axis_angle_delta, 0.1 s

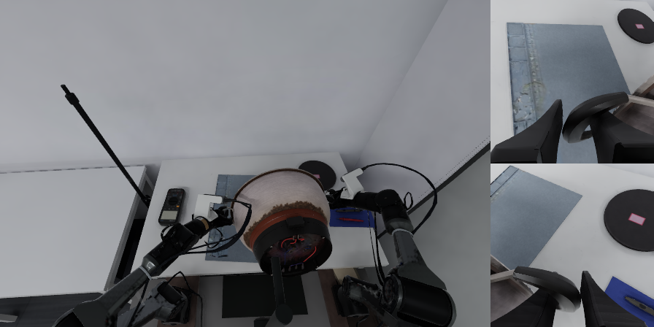R 294 -270 199, 57 39 -72, 46 -88 -11, 20. L 245 133 197, 65 -39 -65, -29 -92 27, 24. Camera -122 44 891, 65 0 -76, -3 -100 -2

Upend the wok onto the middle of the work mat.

right position: 0.3 1.4 -2.4; rotation: 0.36 0.92 -0.18 14.6; gripper: 0.0
left position: 1.8 1.6 -2.4; rotation: 0.18 0.97 0.15 13.6; gripper: 0.0
